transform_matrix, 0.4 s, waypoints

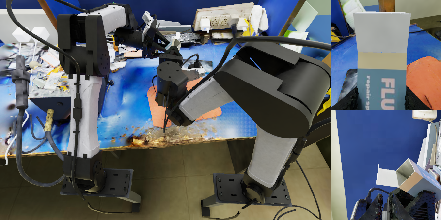R 379 7 201, 99 -9 8, 8 2 -100, 10. L 442 24 154, -13 -97 -22, -98 15 -8, 37. Camera -75 1 562, 53 5 -85, 5 -100 -3
right matrix: -0.091 0.078 0.993 0.379 -0.995 0.023 -0.093 0.007 -0.030 -0.997 0.076 0.201; gripper: 0.010
left matrix: -0.115 -0.985 -0.131 0.442 -0.205 0.152 -0.967 0.024 0.972 -0.084 -0.219 0.154; gripper: 0.037

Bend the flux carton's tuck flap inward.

right matrix: -0.153 0.120 0.981 0.374 -0.985 0.060 -0.161 0.025 -0.078 -0.991 0.110 0.218; gripper: 0.011
left gripper: 0.034
